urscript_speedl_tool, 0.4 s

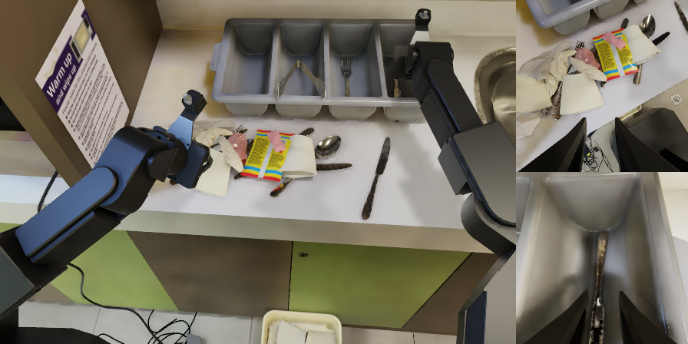R 317 681 748, 6 74 67, 99 1 -10, 29. L -123 588 431, 33 79 51, 84 -1 -54, 29. Camera 1650, -3 83 56, 100 4 0

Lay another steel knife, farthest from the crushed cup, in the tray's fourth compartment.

speedl(in_tool([-0.059, 0.003, -0.214, -0.01, -0.10, -0.02]), a=5) # right
rq_move(178) # right
speedl(in_tool([0.000, 0.000, 0.000, 0.00, 0.00, 0.00]), a=5) # left
rq_move(179) # left
